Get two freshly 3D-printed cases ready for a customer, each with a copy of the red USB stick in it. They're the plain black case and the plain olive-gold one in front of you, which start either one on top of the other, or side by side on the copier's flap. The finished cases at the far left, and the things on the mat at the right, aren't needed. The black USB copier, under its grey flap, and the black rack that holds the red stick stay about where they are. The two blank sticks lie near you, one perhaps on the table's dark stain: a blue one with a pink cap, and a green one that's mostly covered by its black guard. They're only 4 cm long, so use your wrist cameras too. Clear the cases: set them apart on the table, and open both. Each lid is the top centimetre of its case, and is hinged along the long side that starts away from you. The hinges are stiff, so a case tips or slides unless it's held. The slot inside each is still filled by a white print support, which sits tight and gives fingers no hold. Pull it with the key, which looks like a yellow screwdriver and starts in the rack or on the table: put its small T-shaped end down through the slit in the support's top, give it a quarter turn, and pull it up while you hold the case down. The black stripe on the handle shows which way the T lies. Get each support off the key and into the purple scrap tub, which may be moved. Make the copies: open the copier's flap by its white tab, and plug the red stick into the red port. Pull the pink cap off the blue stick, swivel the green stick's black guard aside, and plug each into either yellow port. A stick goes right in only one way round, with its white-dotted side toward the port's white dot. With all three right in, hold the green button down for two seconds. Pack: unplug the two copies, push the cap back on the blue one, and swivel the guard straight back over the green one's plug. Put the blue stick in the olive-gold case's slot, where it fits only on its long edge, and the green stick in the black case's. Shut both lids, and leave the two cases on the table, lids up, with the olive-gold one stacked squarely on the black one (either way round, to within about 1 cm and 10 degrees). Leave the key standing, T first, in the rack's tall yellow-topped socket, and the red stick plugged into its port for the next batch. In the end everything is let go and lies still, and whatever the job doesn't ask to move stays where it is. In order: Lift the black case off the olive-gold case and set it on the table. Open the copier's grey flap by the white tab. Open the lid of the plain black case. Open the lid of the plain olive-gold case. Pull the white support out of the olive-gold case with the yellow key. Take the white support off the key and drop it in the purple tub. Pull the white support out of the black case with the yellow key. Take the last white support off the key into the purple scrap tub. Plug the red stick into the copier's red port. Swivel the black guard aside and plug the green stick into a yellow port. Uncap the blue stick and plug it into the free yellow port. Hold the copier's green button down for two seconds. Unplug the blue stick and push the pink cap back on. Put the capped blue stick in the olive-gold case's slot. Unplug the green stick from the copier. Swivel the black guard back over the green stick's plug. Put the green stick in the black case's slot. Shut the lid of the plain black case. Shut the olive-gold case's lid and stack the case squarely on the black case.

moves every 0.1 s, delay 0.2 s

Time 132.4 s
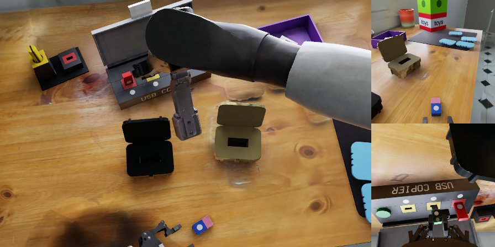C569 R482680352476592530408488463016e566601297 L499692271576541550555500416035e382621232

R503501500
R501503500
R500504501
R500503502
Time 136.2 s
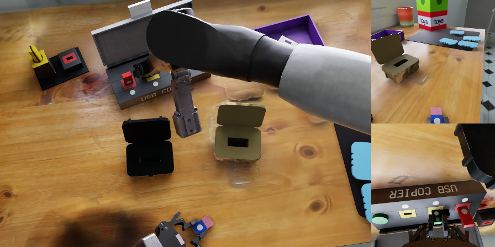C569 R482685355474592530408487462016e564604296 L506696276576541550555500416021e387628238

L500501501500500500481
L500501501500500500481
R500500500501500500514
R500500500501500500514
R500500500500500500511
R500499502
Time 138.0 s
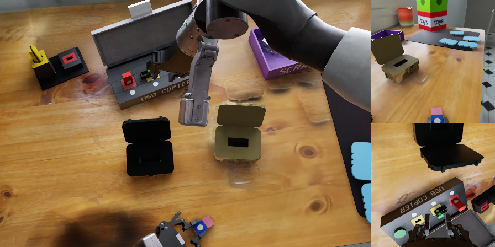C569 R490673345460591502409460501028e577603295 L506696276577540550555500416021e387628238

R512492495487512507500 L500481509506502503490
R511492495487512507500 L499482516513505506490
R511492494487511508500 L499482520516507507490
R511492494487511508500 L499483520515507507490
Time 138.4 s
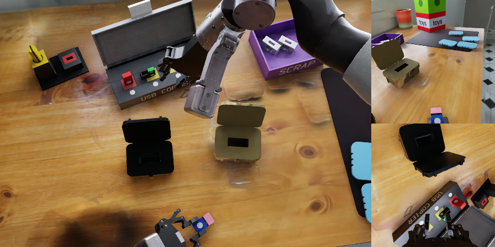C569 R493670342449586491416452525028e583605293 L506691279576540550551510415021e386625238

R512493494487511507500 L499482520515506507490
R511493494487511507500 L499482520515506507490
R511493494487511507500e518499492 L499482519515507507490
R511493493486511508500e518498492 L499483520516507507490
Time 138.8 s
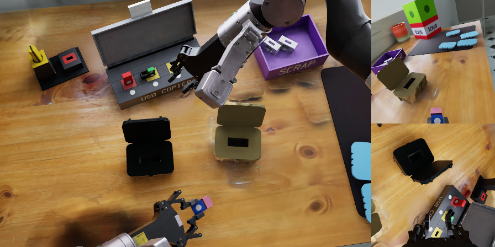C569 R497667338437576484427450547028e590607290 L505685286577538551540534415021e385622240

R513493494487511507500 L499483520515507507490
R513493494487512507500 L498484520515507507490
R512493493487511507500 L498483520516506507490
R511493494487511507500 L498484520515506507490e498495501
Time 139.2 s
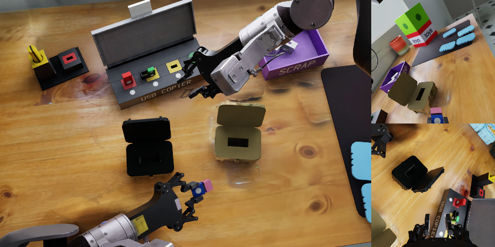C569 R501664335426565480442455568028e597608286 L505679293579535550525556421021e385619242

R511493493486511507500 L498483520515507507490e499495500
R511493493487511507500 L497484520515506507490
R511493493487511507500 L498484520515506507490
R511493493487511508500 L499483520515507507490
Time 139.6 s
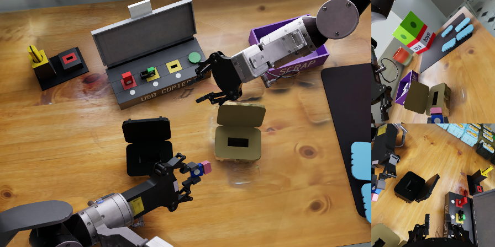C569 R505661332417552481459465584028e604611280 L504674301580533550511574433021e384616243

R512493493487511507500 L499483520516507507490
R512493492486511507500 L499483519516507507490
R511493493486511508500 L499483518515507507490
R511494493487511507500 L500482519515507507490
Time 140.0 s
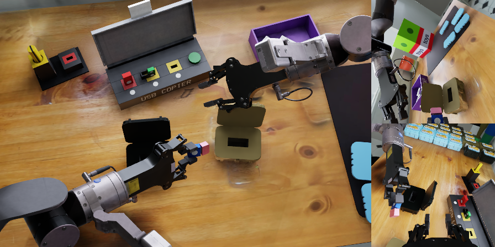C569 R509658328409538486477480595028e611613273 L503668308581531549496587451021e384614246

R511494492487511507500 L500483519515507507490
R511493492487510507500 L500483519515507506490
R508497495492506503500 L500488511509504503490
R504499499 L500490510508503503490
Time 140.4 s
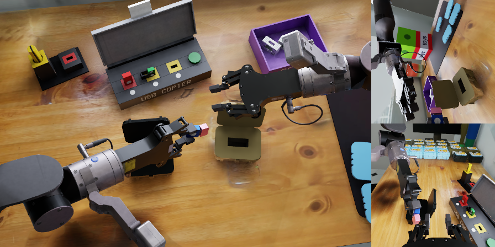C569 R513655325403525494493499600028e617614267 L503662316583530547482594472021e384611248

R501498501 L501490510510505505490
R500498502 L501489511510505504490
R500498502 L501491507505503502490
R501498501 L501493505504502502490
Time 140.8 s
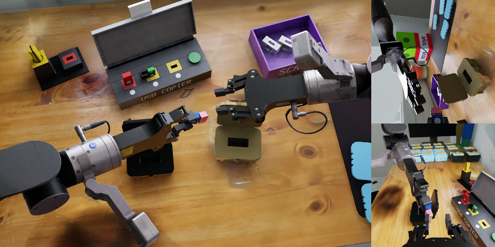C569 R514655325403525495495501600028e619613264 L502659320584529546475596485021e385610249

R501498501 L501493505505502502490
R500498502 L501493506505503502490
R500498502 L501492506505503502490
R501498502 L501492506506503502490e501502500
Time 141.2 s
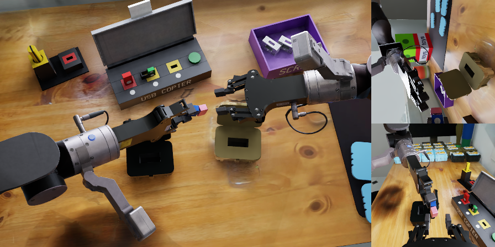C569 R514655324403525495495501600028e619613264 L502658322584529545472596491020e385609250

R501498502 L502493505506503502490e501502500
R500498502 L501497502
R500498502 L502498500
R501498502 L502498499
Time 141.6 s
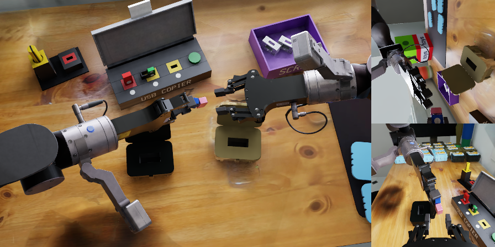C569 R514655324403525495495501600028e619613264 L502656324585529545469595498020e385609251

R501498502 L502498499
R500498502 L502497499
R500498502 L502497499
R501498502 L501498499
R501498502 L501498499
R500498502 L502497499
R500498502 L502497499
R501498502 L502498499
R500498502 L502498499
R500498502 L502497499
R500498501 L502497499
R501498501 L501498499
R501498502 L501498499
R501498502 L502498499
R500498502 L502498499
R500498502 L502498499
R501498502 L502498499
R501498502 L502497499
R501498502 L501498499
R500498501 L501498499
R500498501 L501498499
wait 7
R495502500501499499500
R490503499502498498500
R491502499
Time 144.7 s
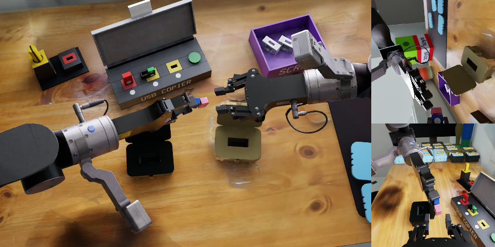C569 R513655325404526495495500600028e618613265 L502655324585528544469595499020e385609251

R492502499
R492503499
R492503499
R492502498
